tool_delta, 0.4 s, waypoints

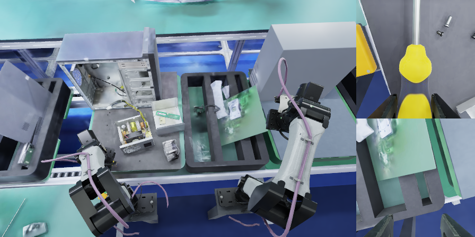R 356 643 353, 7 91 40, 98 1 -20, 39. L -314 846 266, -10 98 16, 15 -15 98, 28. Camera 1001, 0 86 50, 100 0 0

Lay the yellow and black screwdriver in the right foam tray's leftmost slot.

R500500499500500499501 L503522388500500514490
